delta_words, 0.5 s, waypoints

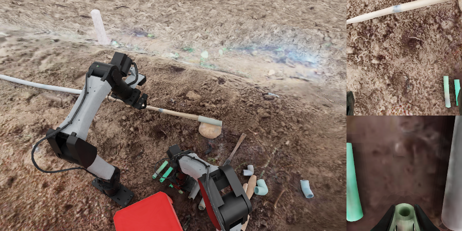R 41 876 341, 0 100 -3, 85 -2 -52, 18. L -162 584 598, 23 89 39, 86 1 -51, 98. Camera 1254, 0 75 66, 100 0 0

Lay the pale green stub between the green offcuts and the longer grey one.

R left 4 down 4 near 1 cw 1 tipleft 1 close 7 L right 0 tipaway 0 open 1
